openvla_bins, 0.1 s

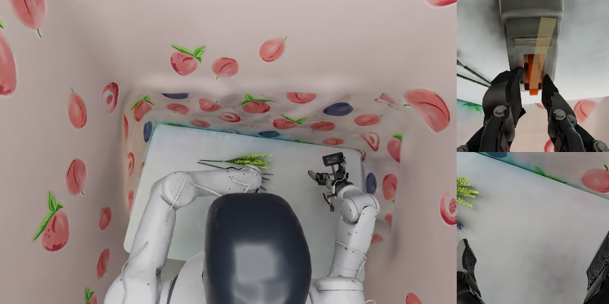R 378 62 1133, -21 -49 85, 97 -22 11, 121. L -23 159 1247, -38 23 90, -38 85 -38, 18. Camera 1273, 1 -39 -92

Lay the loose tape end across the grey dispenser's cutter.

128 128 128 128 128 128 255 130 129 128 128 128 128 30
